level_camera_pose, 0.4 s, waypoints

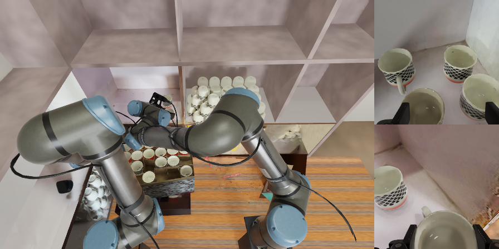R -134 851 782, 42 71 57, 81 0 -59, 68. L -579 830 602, -73 65 22, 29 0 96, 88. Camera 942, -2 78 63, 100 3 0
R467713445542571557581500441068 L355707400427565522529500596088

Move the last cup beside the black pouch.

R470712434505571570600500493030 L377708415443566549565500576088
